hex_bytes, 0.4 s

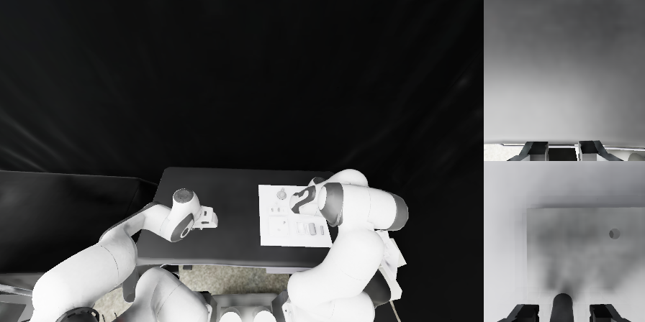R 381 1041 535, 0 100 0, 100 0 -2, 35. L -199 888 364, 0 100 -1, 100 0 2, 21. Camera 1089, 1 75 66, 100 -1 0

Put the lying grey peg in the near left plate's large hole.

7FF7F58068008008008B5800800800800800800B7E
